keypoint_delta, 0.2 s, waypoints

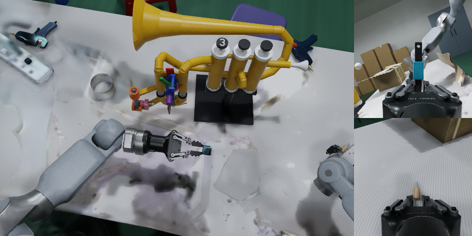R 587 1031 345, 53 71 46, 65 1 -76, 19. L 90 852 288, 99 -1 -14, -13 38 -92, 15. Camera 1046, 0 91 42, 100 0 0

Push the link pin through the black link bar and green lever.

R500501500512500486486500516 L500499500503495514499506487
